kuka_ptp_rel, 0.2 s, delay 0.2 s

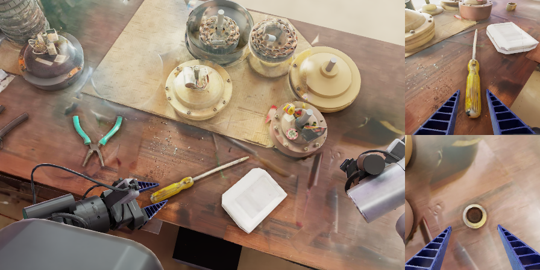R joints -66 -78 87 -85 -65 40 -19, 457 -461 62, 42 -22 -88, -47 -88 -1, 79. L joints 9 26 -27 -111 51 27 133, 320 26 33, 58 -68 -45, -76 -65 0, 46. Camera 128 -125 972, 36 8 -93, 22 -98 0

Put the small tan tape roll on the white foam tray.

R: PTP_REL {A1 0.77, A2 2.80, A3 0.15, A4 4.79, A5 -1.68, A6 -1.56, A7 -2.57}
R: GRIP(75.4)
L: PTP_REL {A1 1.19, A2 -0.32, A3 6.58, A4 -4.08, A5 -3.11, A6 6.37, A7 -7.15}
L: GRIP(46.2)
